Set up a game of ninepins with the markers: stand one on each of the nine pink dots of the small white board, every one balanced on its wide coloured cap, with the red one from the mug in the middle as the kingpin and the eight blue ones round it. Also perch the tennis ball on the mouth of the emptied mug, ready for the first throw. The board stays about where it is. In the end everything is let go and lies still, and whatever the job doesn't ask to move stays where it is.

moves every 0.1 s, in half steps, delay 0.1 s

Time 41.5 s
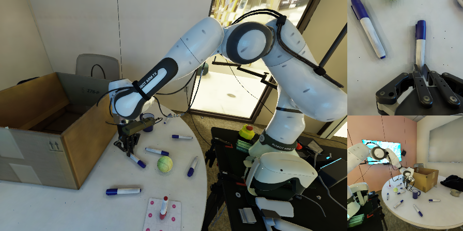C532 R467640367515596477440490421017e554506374

R500488500500500500483
R500478500500500500483
R500442497506502498490
R503412495512502495490
R510384484532510488490
R517370474554514483490
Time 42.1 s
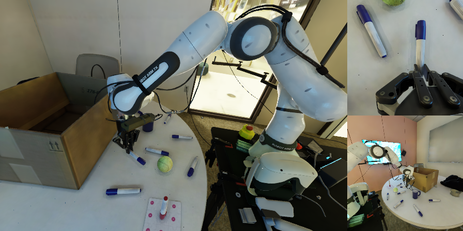C532 R467632367516596478439493421017e556503371

R524376463572518485490
R526390454583520489490
R528410450587522499490
R528424450589522508490
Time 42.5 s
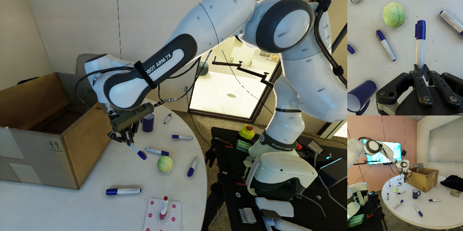C532 R470613360524597508433522429017e561494358

R526438451588520519490
R527444448587518528490
R527450442586514539490
R527454437585510546490
